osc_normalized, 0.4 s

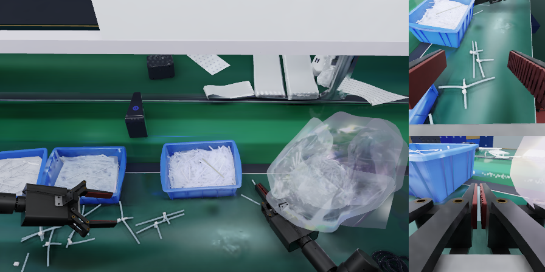R 579 -101 38, 86 45 -25, 46 -89 -1, 3. L 440 315 141, 26 -78 -57, -95 -32 0, 79. Camera 27 46 973, 63 3 -78, 4 -100 -1

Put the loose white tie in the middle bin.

[0.000, 0.000, 0.000, 0.000, 0.000, 0.000, 0.96, -0.041, 0.084, 0.001, 0.001, 0.003, 0.004, -0.90]
